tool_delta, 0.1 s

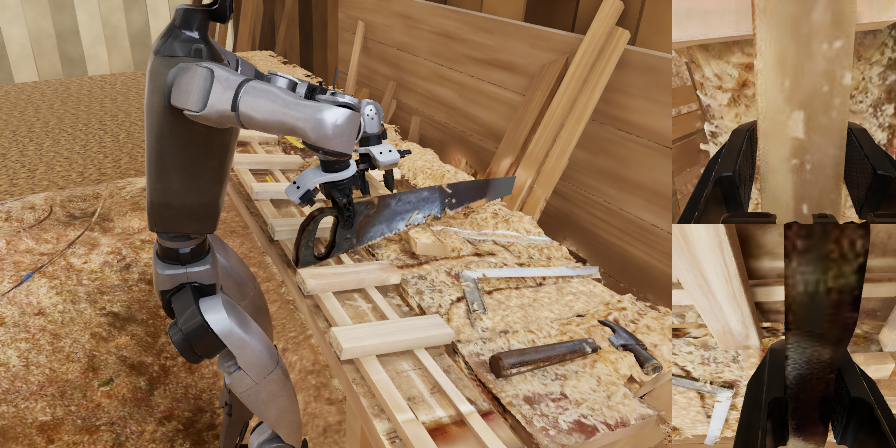R 19 470 880, 17 98 5, -35 1 94, 17. L 90 526 1099, 16 96 -24, -93 7 -37, 44. Camera 560, 0 47 88, 100 0 0

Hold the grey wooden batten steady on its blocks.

R491503496499480499483 L498502507501497500456
